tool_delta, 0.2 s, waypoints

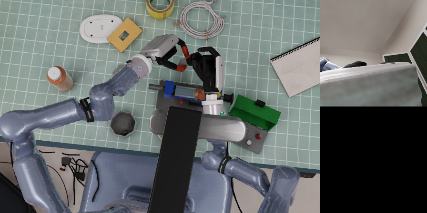R 104 1064 337, -51 -79 33, 41 11 91, 29, tips -13 69 146, -28 113 143, -27 76 81, -46 82 80, -64 89 75. L 74 1115 338, 88 38 -28, 24 15 96, 25, tips 13 72 141, 28 113 140, 26 80 79, 43 82 74, 61 89 69. Camera 1386, 0 98 18, 100 0 0

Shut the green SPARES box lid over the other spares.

R538511489501496499506i500499500 L500500500500500500475t500500500i500500500
